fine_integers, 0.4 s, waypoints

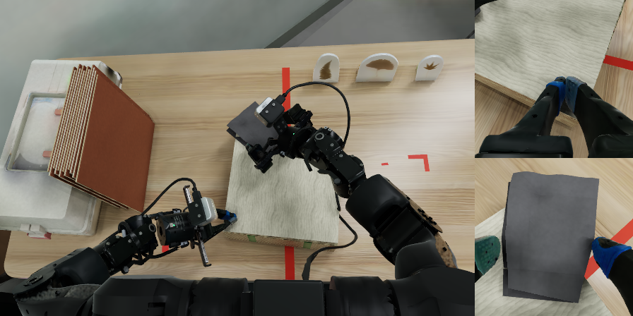R 398 43 92, 48 58 -66, 74 -67 -4, 84. L 206 106 91, 27 -83 -49, -95 -31 -1, 0. Camera 1 5 928, 37 10 -92, 2 -99 -11
39790,4285,9187,-23536,-10241,-10404,8361,20629,10558,9128,18518,-13590,10993,0

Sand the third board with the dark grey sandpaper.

40466,9364,8940,-23705,-10359,-10317,4980,20143,10963,8368,18779,-13825,10686,0
